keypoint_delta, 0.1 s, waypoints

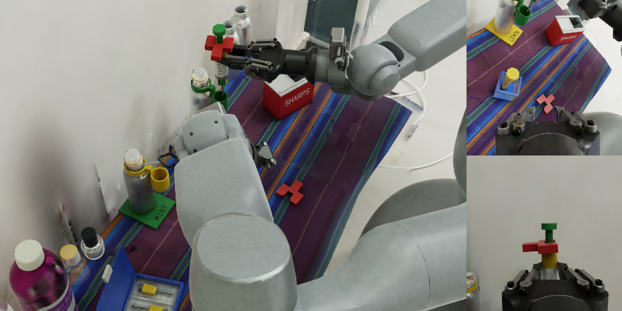R -25 816 904, -98 3 18, 17 -3 98, 25. L 53 905 690, 28 83 48, 89 -42 20, 32. Camera 1068, 0 78 62, 100 0 0

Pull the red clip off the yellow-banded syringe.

R511497475504507523495509474 L483486505515484506523484520
